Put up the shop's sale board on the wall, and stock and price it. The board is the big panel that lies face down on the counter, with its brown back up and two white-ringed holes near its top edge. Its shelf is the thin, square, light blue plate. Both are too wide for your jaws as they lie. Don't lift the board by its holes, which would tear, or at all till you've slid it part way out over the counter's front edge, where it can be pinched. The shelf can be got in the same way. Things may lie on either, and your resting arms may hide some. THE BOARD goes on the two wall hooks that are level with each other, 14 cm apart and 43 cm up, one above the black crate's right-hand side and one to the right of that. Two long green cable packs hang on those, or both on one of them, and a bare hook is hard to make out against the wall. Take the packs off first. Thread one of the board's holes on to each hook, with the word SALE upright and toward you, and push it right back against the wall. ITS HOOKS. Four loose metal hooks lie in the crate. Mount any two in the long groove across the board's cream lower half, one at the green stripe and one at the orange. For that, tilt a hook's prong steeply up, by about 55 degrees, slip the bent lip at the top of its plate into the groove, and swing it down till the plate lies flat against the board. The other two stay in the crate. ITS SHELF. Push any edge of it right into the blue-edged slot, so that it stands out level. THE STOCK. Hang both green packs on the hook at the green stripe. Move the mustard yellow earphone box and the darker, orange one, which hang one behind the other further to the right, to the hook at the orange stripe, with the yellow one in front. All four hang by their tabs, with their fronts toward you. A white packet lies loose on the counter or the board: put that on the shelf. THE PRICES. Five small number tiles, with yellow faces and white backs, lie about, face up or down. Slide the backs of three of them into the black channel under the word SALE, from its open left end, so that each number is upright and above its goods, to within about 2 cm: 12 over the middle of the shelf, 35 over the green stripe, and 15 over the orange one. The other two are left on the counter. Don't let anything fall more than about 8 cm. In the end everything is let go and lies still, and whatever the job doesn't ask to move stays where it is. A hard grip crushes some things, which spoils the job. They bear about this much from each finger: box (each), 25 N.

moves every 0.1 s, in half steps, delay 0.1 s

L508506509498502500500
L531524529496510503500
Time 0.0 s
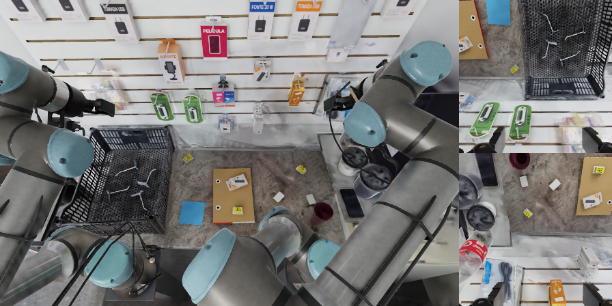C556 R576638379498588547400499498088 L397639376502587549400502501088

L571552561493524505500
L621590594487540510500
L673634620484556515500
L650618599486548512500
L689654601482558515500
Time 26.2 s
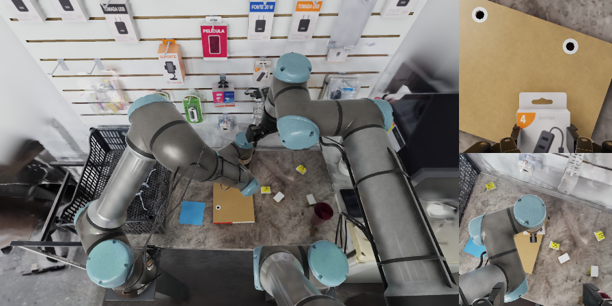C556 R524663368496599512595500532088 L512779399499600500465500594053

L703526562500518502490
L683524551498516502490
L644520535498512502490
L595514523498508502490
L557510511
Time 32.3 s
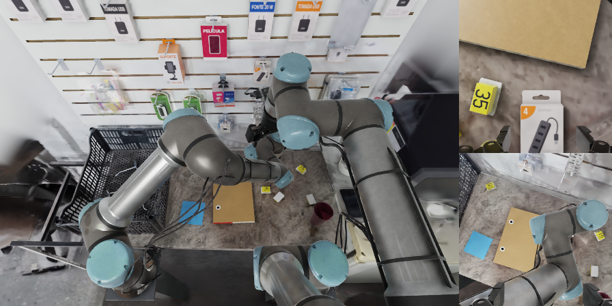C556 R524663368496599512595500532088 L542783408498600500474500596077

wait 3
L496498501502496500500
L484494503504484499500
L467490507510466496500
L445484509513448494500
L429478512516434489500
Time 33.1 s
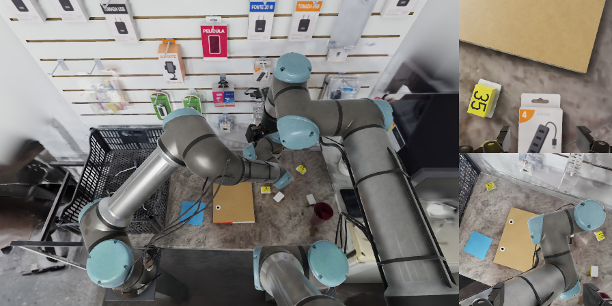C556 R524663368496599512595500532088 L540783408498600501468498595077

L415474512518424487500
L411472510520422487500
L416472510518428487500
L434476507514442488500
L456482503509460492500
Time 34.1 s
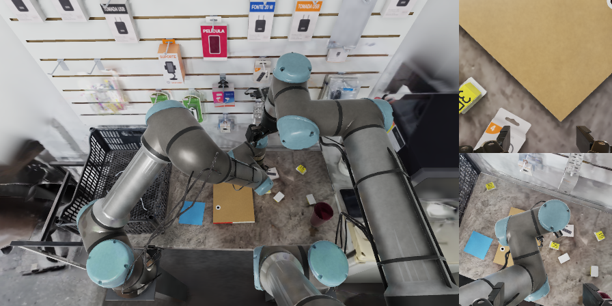C556 R524663368496599512595500532088 L524779411503599514426493567077

L500496500
hold
hold
hold
hold
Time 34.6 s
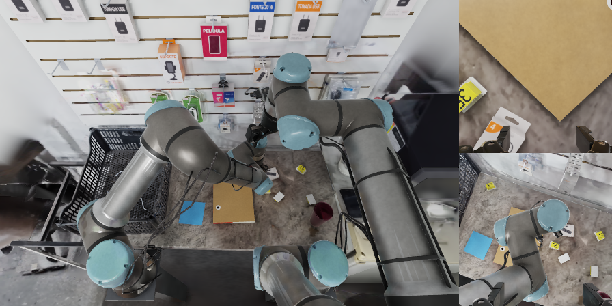C556 R524663368496599512595500532088 L524778411503599514426493566077

L494502503500496500500
L477508510500482498500
L453514520501462496500
L424520531503442493500
L399526537505422493500
L379530542507408491500
L371532541508402489500
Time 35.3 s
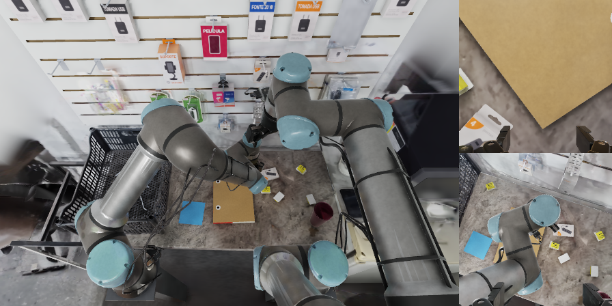C556 R524663368496599512595500532088 L516780414503599516413495549077

L372530537508404489500
L385528531506414489500
L408524521505434491500
L437518512503456495500
L462512506502474498500
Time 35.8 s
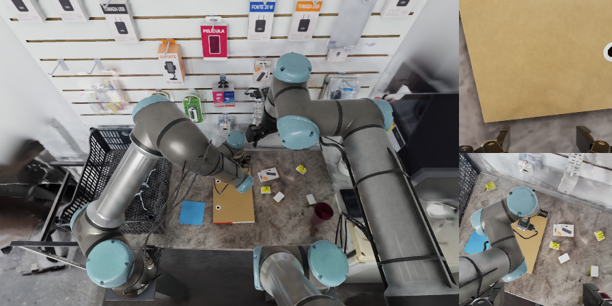C556 R524663368496599512595500532088 L499783419500598520400499505077

L478508504502486500500
L488506500500494500500
L494506499
L496506499
L498506498
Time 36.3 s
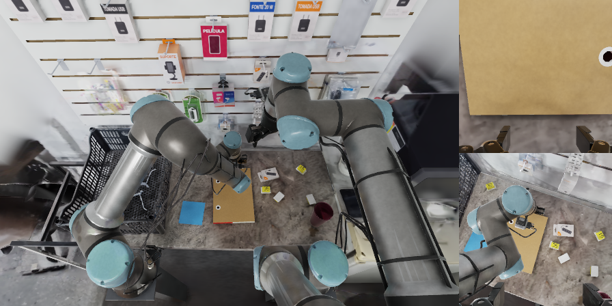C556 R524663368496599512595500532088 L496784420500598521400500497077

L498504498
hold
hold
hold
hold
L501510504500500500511
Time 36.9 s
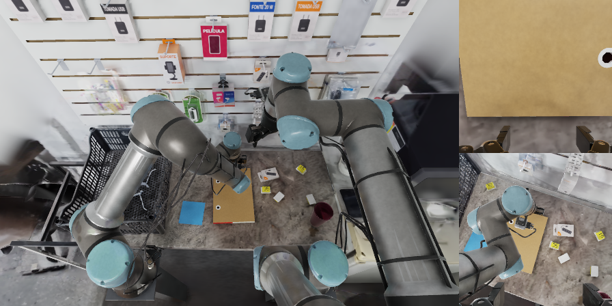C556 R524663368496599512595500532088 L495785420499598520400500497077

L499522508500500500511
L499526508500500500511
L500532512502500500511
L500536512
L500534512
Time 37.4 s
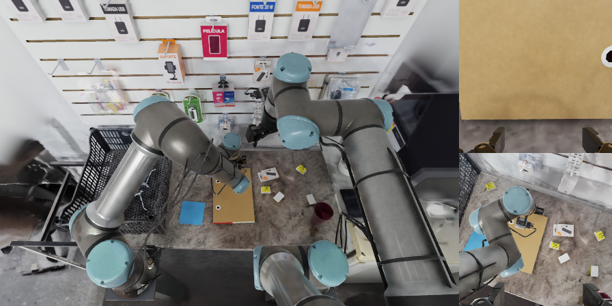C556 R524663368496599512595500532088 L495788420499598520400500497088

L501534504
L501532494
L505524481
L509516470500502500500
L511510466
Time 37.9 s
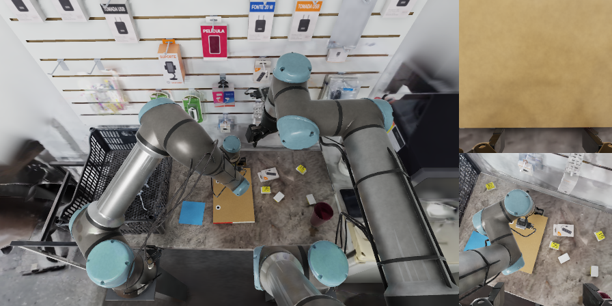C556 R524663368496599512595500532088 L495793420499598521400500497088

L512504462500504500500
L512502460500506500500
L512500462
L514496461500506500500
L514494459500506500500
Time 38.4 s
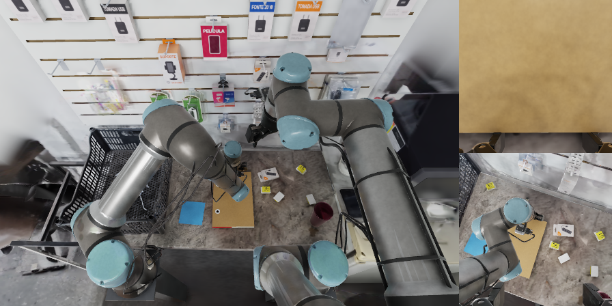C556 R524663368496599512595500532088 L496794414499598520400500499088

L512494464
L514494461500506500500
L514496459
L512496464502506498500
L512496462
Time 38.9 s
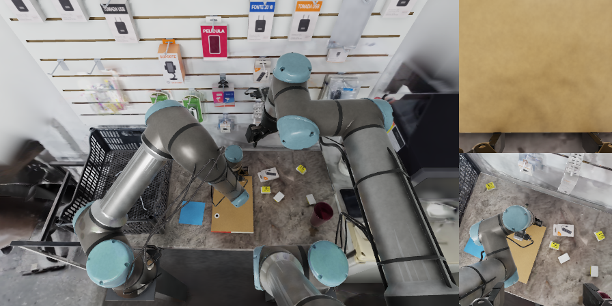C556 R524663368496599512595500532088 L498794408500598520400499502088

L514496459502506498500
L512494464
L512494462500506500500
L512494460500506500500
L512496464
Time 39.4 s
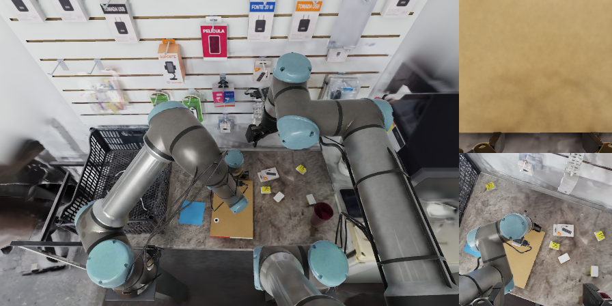C556 R524663368496599512595500532088 L499794403501598520400500504088

L512496460500506500500
L511496458500506500500
L510496462
L512496460502506500500
L512496460502506500500
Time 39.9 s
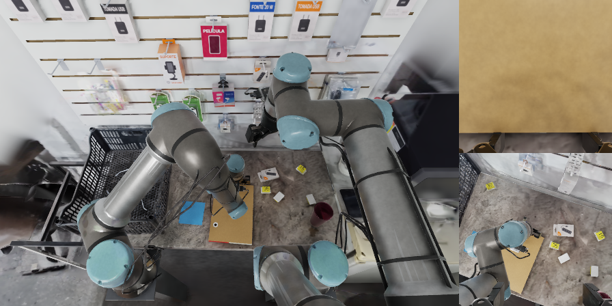C556 R524663368496599512595500532088 L500794396501598520400500508088

L510494464
L510494462502506498500
L510494460
L510496462500506498500
L510496460
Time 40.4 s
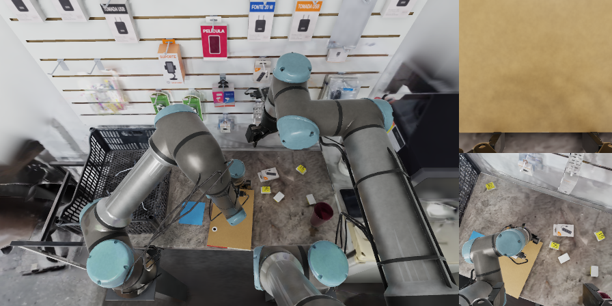C556 R524663368496599512595500532088 L501794390502598521401500510088

L509496458500506500500
L508496462
L510496460500506500500
L509496458500506500500
L508496462
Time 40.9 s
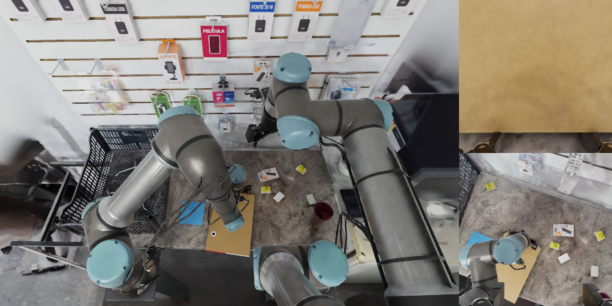C556 R524663368496599512595500532088 L502794385502598520401500513088

L508496460502506500500
L507496458502506498500
L508496462
L508496460500506498500
L507496458
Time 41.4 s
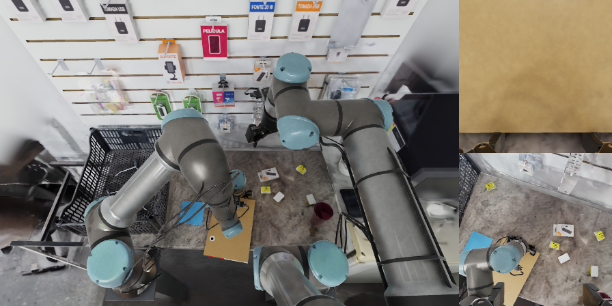C556 R524663368496599512595500532088 L502794379503598520401500516088

L506496463500506500500
L506496461
L506496461502506500500
L506496463
L506494473
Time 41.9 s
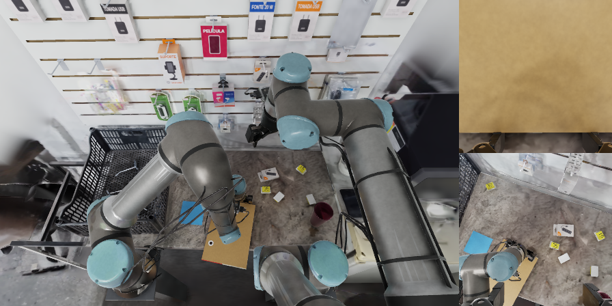C556 R524663368496599512595500532088 L503794372504598520402500519088

L505494481
L505482493
L506472501
L505470505
L505464507
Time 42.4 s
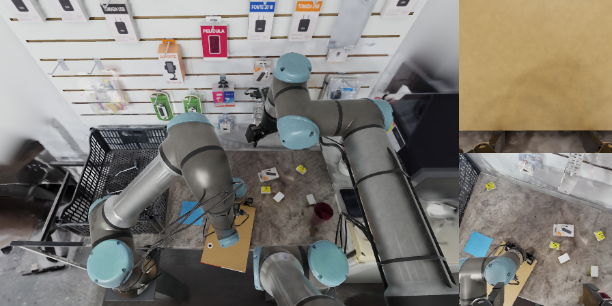C556 R524663368496599512595500532088 L503793370504598520402500520088

L506460509
L504462510
L504460510
L504456512
L504462510
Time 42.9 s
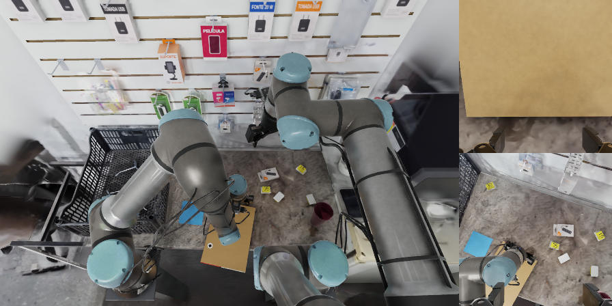C556 R524663368496599512595500532088 L504787371504598520402500520088

L503472508
L503482506
L503488504
L502492502
L502494502
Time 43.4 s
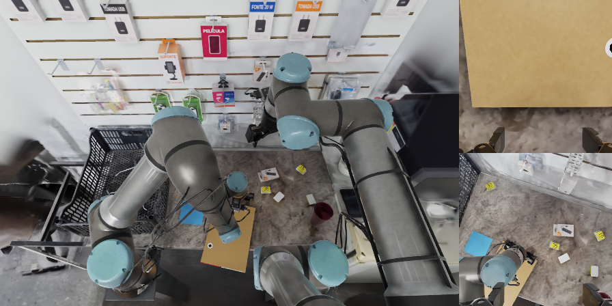C556 R524663368496599512595500532088 L504784372504598520402500520088

L502496502
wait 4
L498500502
L495496507501492496500
L490490516503482491500
L484484527506470485500
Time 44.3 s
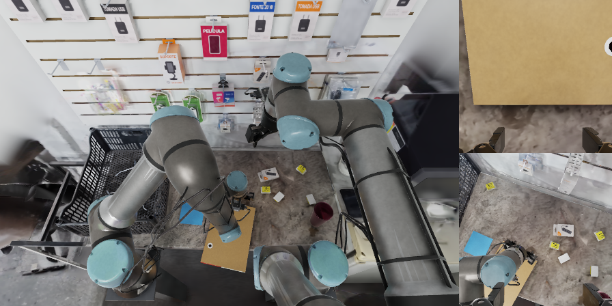C556 R524663368496599512595500532088 L504783373505598521402501518088

L476474536509456480500
L467466548512444474500
L457458558513432468500
L448448565516422461500
L439440571517414455500
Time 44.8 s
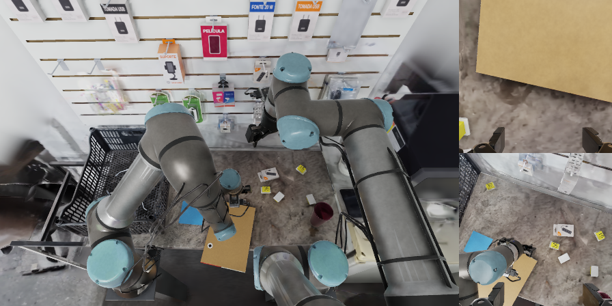C556 R524663368496599512595500532088 L499779379510595528401513492088

L431430574516408449500
L423422575515402443500
L415416575514398437500
L406410572515396433500
L400406569515396431500
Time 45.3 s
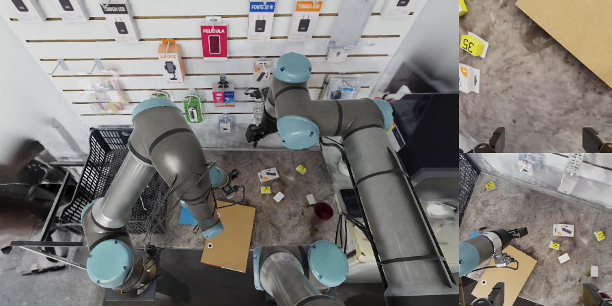C556 R524663368496599512595500532088 L490769390518589542420538453088

L395402564513398429500
L394400558512402427500
L393400552512408427500
L394402544511414427500
L397406537511420431500
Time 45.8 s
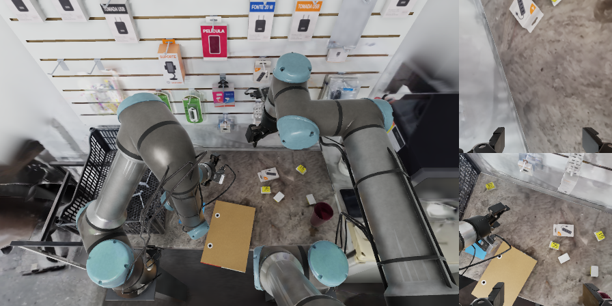C556 R524663368496599512595500532088 L475754399523578559472563428088

L402412530510428436500
L410420523509438442500
L422432517508448448500
L437444512505458459500
L453460508505470469500
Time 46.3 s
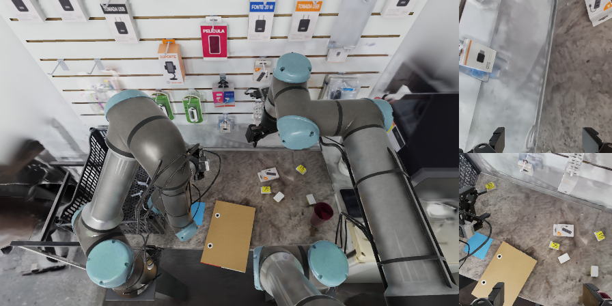C556 R524663368496599512595500532088 L461742404523567571520568429088

L470474505503480481500
L482486503502488489500
L490492500501494494500
L494496499
hold
